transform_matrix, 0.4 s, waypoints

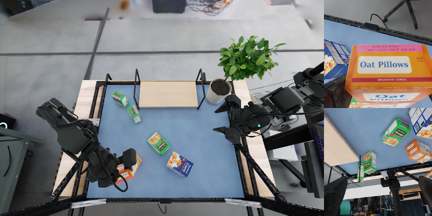R -46 -213 342, 12 61 -78, -96 26 5, 79. L -243 170 284, -36 -38 -85, -33 91 -27, 69. Camera -252 15 920, 41 0 -91, 0 -100 0
right matrix: -0.237 -0.964 0.122 -0.046 -0.749 0.261 0.609 -0.213 -0.619 0.053 -0.784 0.342; gripper: 0.079
left matrix: -0.875 -0.329 -0.355 -0.243 -0.186 0.906 -0.381 0.170 0.447 -0.267 -0.853 0.284; gripper: 0.069

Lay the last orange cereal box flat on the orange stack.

right matrix: -0.238 -0.964 0.121 -0.046 -0.748 0.261 0.610 -0.213 -0.620 0.055 -0.783 0.342; gripper: 0.080
left matrix: -0.991 0.136 0.001 -0.241 0.128 0.935 -0.331 0.192 -0.046 -0.328 -0.944 0.197; gripper: 0.065
